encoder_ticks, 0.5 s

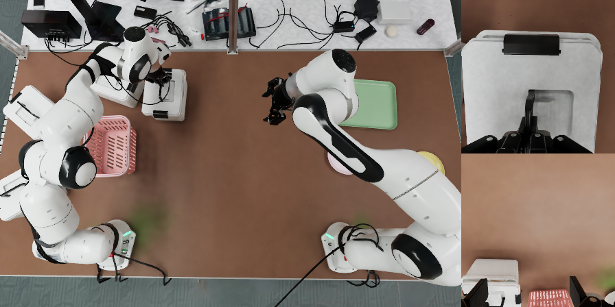R joints 11 0 21 -103 22 115 115, 480 -122 425, -1 40 -92, -100 -2 1, 89. L joints -4 38 -19 -80 12 114 -24, 684 316 192, -1 0 -100, -1 -100 0, 8. Camera 142 -3 1302, 19 0 -98, 1 -100 0
2175,2046,2288,871,2294,3360,3357,89,2002,2475,1830,1142,2189,3347,1779,8

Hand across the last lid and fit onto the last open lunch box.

2175,2046,2288,871,2294,3361,3357,89,1997,2503,1832,1170,2193,3355,1785,0
